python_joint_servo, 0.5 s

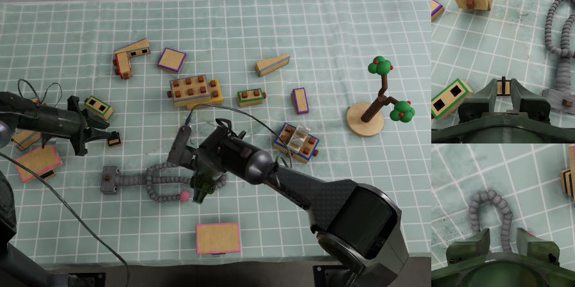R joints 50 107 -75 5 53 -25, 244 10 59, 6 16 -99, -94 33 0, 35. L joints 14 109 -68 -47 65 -65, 367 244 71, 16 -63 -76, -97 -24 0, 20. Camera 3 -12 856, 38 -1 -93, -3 -100 0
right.servo_j([0.868, 1.873, -1.304, 0.089, 0.922, -0.429])
right.gripper.move(0.035)
left.servo_j([0.242, 1.899, -1.186, -0.819, 1.127, -1.126])
left.gripper.move(0.020)

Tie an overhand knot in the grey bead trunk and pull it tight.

right.servo_j([0.881, 1.873, -1.287, 0.090, 0.903, -0.429])
left.gripper.move(0.019)
